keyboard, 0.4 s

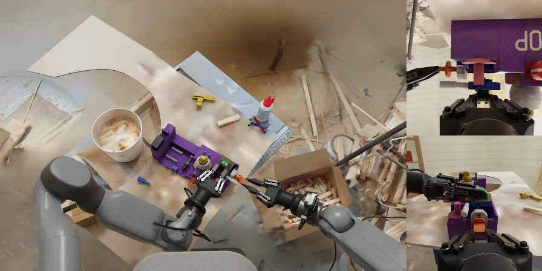R 154 1061 344, -82 32 48, 51 0 86, 21. L 80 1011 392, 54 15 83, -84 -2 55, 22. Camera 1113, 1 90 44, 100 -1 0

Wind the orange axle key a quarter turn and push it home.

R> d6 s4 x21 L> x22
